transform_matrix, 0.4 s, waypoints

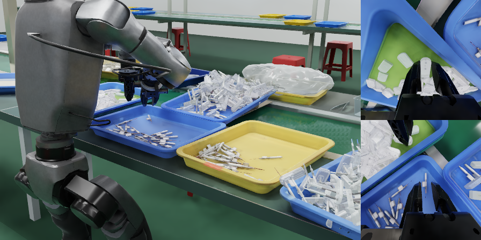R 285 17 54, 34 47 -81, 80 -60 -1, 20. L 323 140 38, 0 -1 -100, -79 -62 0, 20. Camera -565 -816 395, 73 61 -32, 64 -77 0
right matrix: 0.493 0.799 0.343 0.285 0.645 -0.601 0.473 0.017 0.584 -0.012 -0.812 0.054; gripper: 0.020
left matrix: 0.619 -0.786 0.004 0.323 -0.786 -0.619 -0.011 0.140 0.011 0.004 -1.000 0.038; gripper: 0.020

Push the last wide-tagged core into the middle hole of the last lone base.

right gripper: 0.022
left matrix: 0.650 -0.760 -0.014 0.324 -0.760 -0.650 -0.007 0.141 -0.003 0.016 -1.000 0.031; gripper: 0.035
